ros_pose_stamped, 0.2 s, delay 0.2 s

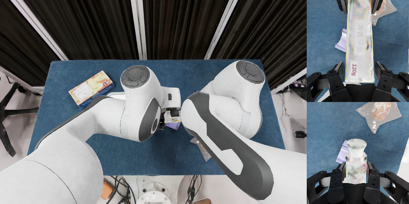R 421 -123 203, -1 21 -98, -100 -7 0, 38. L 414 -12 189, 1 -23 -97, -100 -6 0, 59. Camera 204 10 864, 37 2 -93, 5 -100 0
right_pose: {position: {x: 0.4211, y: -0.1234, z: 0.2027}, orientation: {x: -0.728, y: 0.678, z: 0.076, w: 0.073}}
right_gripper: {position: 0.0382}
left_pose: {position: {x: 0.4144, y: -0.0119, z: 0.1888}, orientation: {x: 0.724, y: -0.680, z: 0.084, w: 0.079}}
left_gripper: {position: 0.0587}

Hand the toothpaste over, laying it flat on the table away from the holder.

right_pose: {position: {x: 0.4199, y: -0.1270, z: 0.2027}, orientation: {x: -0.730, y: 0.676, z: 0.073, w: 0.070}}
right_gripper: {position: 0.0000}
left_pose: {position: {x: 0.4134, y: -0.0039, z: 0.2158}, orientation: {x: 0.727, y: -0.676, z: 0.085, w: 0.079}}
left_gripper: {position: 0.0759}
